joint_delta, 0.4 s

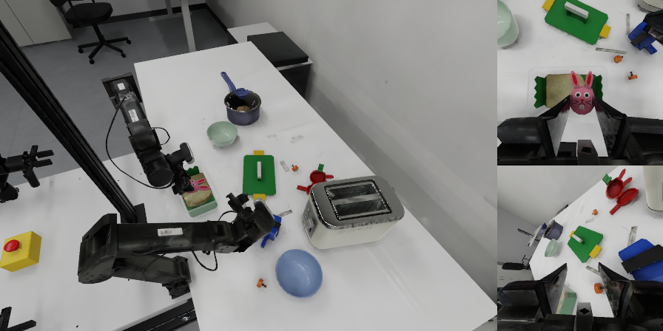R joints -5 64 36 -15 -50 11, 286 -194 106, 51 73 -45, 34 -65 -68, 54. L joints -83 108 101 -78 -26 -84, 122 -55 121, 43 -1 -90, 4 -100 3, 44. Camera 123 -568 798, 24 58 -78, 92 -39 0

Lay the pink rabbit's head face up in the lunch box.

R392545561301494176501 L499503500488485499456
